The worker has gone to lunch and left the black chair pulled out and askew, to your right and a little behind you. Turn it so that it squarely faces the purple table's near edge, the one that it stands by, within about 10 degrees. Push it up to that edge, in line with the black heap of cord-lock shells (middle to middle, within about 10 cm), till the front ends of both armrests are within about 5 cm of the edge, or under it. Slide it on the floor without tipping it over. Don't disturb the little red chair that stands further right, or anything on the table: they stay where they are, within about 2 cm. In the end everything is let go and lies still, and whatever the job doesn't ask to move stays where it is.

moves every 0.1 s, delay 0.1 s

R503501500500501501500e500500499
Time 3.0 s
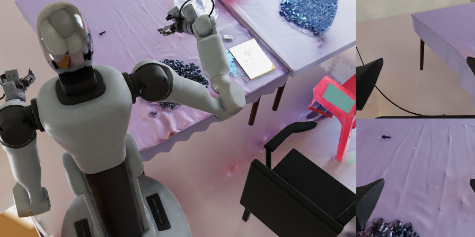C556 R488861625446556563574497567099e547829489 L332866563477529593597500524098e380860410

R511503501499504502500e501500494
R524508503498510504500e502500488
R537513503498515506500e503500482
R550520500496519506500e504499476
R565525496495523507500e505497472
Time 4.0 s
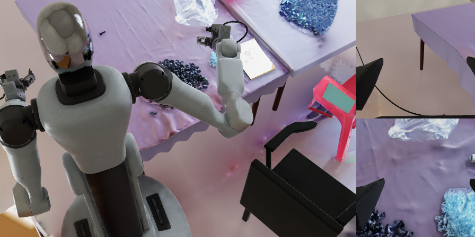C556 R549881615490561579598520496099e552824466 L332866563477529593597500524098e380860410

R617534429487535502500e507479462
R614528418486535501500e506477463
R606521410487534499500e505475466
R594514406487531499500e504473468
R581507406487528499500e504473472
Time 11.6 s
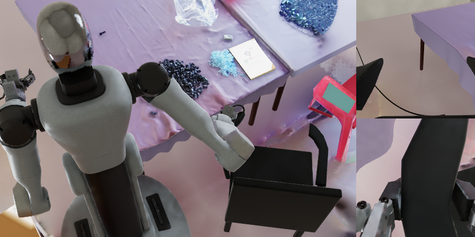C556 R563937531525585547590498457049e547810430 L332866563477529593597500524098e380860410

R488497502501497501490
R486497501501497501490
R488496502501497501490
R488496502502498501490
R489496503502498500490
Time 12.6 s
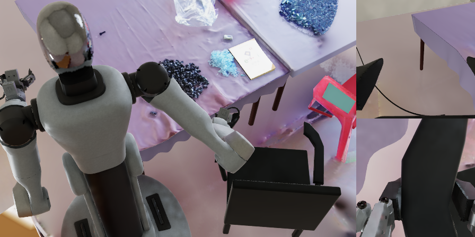C556 R558937529523584548592497461049e547809428 L332866563477529593597500524098e380860410

R496497505
R496497505
R497497505
R497497504
R498497505
R498497505
R499497505
R499497505
R495497503
R492497501501498501490
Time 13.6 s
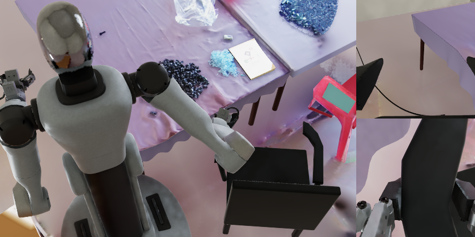C556 R557937528522585549592498462049e547808428 L332866563477529593597500524098e380860410

R486496498501497501490
R482496495501496500490
R476497492501494500490
R474498489500493500490
R474498486500493500490
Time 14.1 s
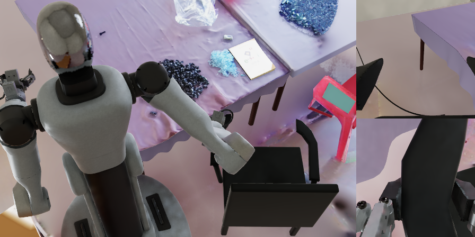C556 R547936524517585551595498470049e546805425 L332866563477529593597500524098e380860410

R474498485500493500490
R474499485500493500490
R474499484500493500490
R474499484500493500490
R474499483500493500490
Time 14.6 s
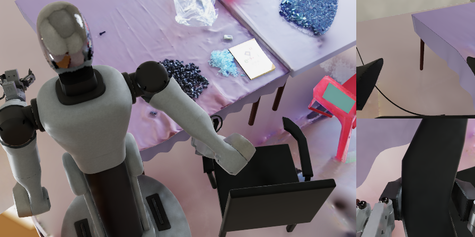C556 R536936517512585552598498481049e546802423 L332866563477529593597500524098e380860410

R474499483500493500490
R474499483500493501490
R474499483501493501490
R474499483501493500490
R474499482500493500490
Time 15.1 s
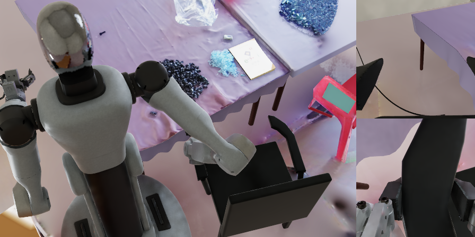C556 R522936507504584553600498495049e546798421 L332866563477529593597500524098e380860410

R475499482500493500490
R475499481500493500490
R475499481500493500490
R476499480500493500490
R475499480500492500490
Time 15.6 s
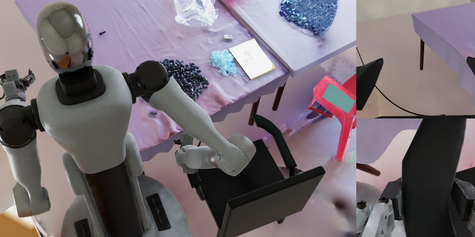C556 R511936499498584553600498507049e546796419 L332866563477529593597500524098e380860410

R476499479500492500490
R477499479500493501490
R486499488500496501490
R487499488500496500490
R486499486500495500490
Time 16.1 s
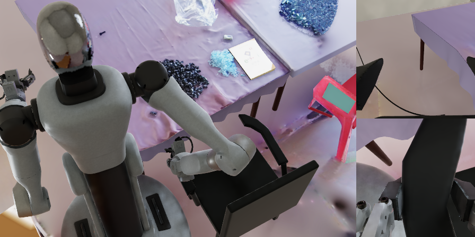C556 R501935490491585552598498519049e546795419 L332866563477529593597500524098e380860410

R485499485500495500490
R492499492
R493499493501498500490
R493499492501498500490
R492500491
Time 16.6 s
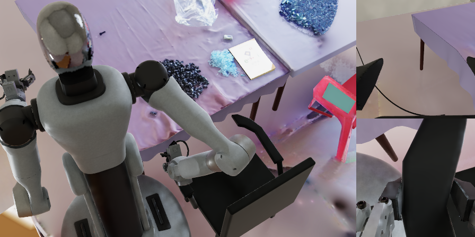C556 R497935485489585552597498524049e546794418 L332866563477529593597500524098e380860410

R494500493500498500490
R494500492
R494500492500498500490
R493500491500497500490
R495500493
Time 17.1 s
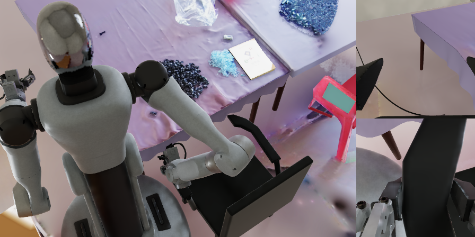C556 R494935482487585552596498527049e545794418 L332866563477529593597500524098e380860410

R497500496
R499499498
R499499498
hold
hold
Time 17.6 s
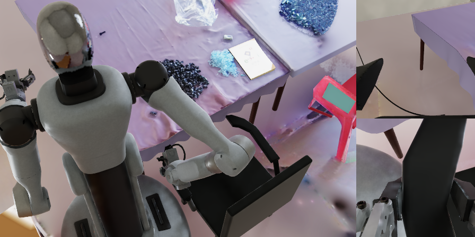C556 R493935481487585552596498528049e545794418 L332866563477529593597500524098e380860410

hold
hold
R500502499500500500540
R501503498501499500540
R503501496500500499540
R510501492498501498526
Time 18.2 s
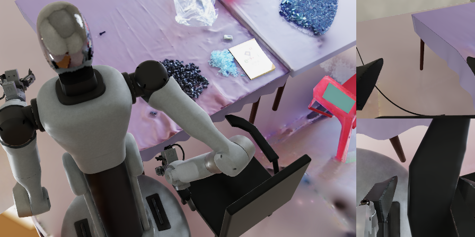C556 R491934483484583554596499530086e546792418 L332866563477529593597500524098e380860410

R511489489498501498512
R513479489498500498505
R516466487
R518458487
R524455489
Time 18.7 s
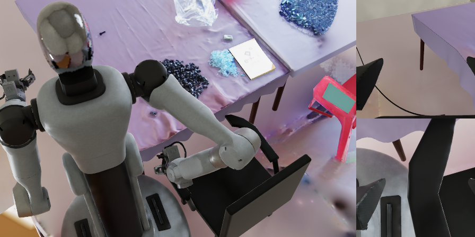C556 R494922479484583553595499530097e549781419 L332866563477529593597500524098e380860410

R530455493
R532462498
R531470499
R522486499
R513498497499500497500
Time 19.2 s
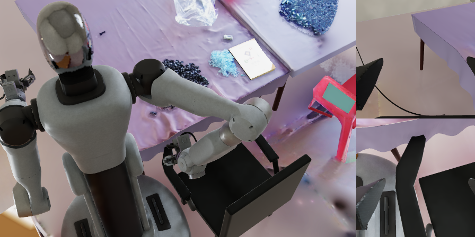C556 R504901478484583553596499530097e553757427 L332866563477529593597500524098e380860410

R508503497
R509504496
R509504495
R509504495
R507503496
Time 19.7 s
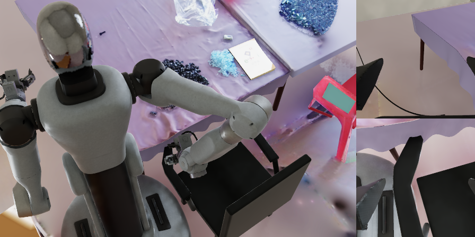C556 R505901478485584553595498530097e553755427 L332866563477529593597500524098e380860410

R505502498
R503501499
R502501499
hold
hold
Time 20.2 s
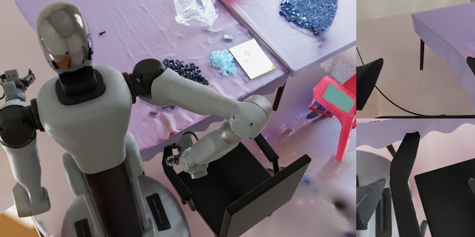C556 R506902478486584552596497529097e553755427 L332866563477529593597500524098e380860410

hold
hold
hold
hold
hold
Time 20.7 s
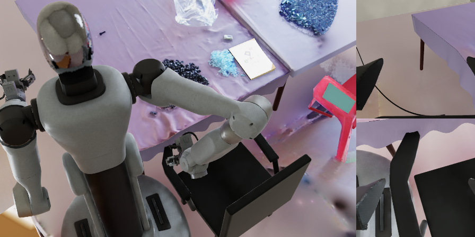C556 R506902478486584552596497529097e553755427 L332866563477529593597500524098e380860410

hold
hold
hold
hold
hold
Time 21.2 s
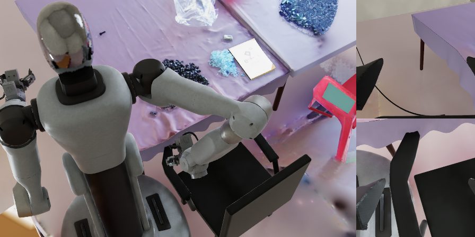C556 R506902478486584552596497529097e553755427 L332866563477529593597500524098e380860410

hold
hold
hold
hold
hold
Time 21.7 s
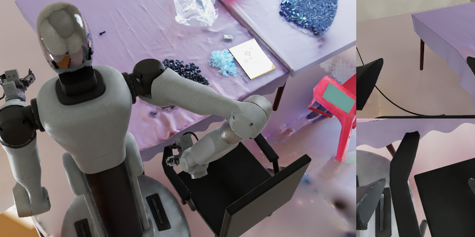C556 R506902478486584552596497529097e553755427 L332866563477529593597500524098e380860410

done
